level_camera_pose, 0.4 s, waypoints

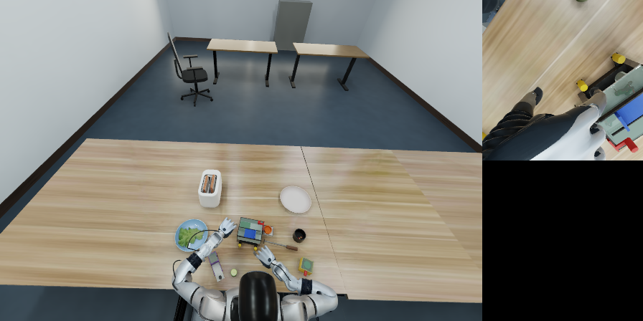R 136 1039 265, -9 98 20, -66 -20 72, 59, tips 12 64 137, 13 139 134, -5 80 89, -20 82 88, -33 86 82. L -20 997 395, 16 96 20, 58 -26 77, 30, tips -5 78 132, -6 122 132, 7 81 87, 20 83 85, 34 87 79. Camera 1147, 2 74 68, 100 -3 0
R534760316491598520434480572059t500500500i500500500m500500500r500500500l500500500 L495749349516596520558474577030t500500500i500500500m500500500r500500500l500500500

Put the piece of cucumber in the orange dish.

R509765307485597518407480532062 L495749349516597520558474577033i500499500
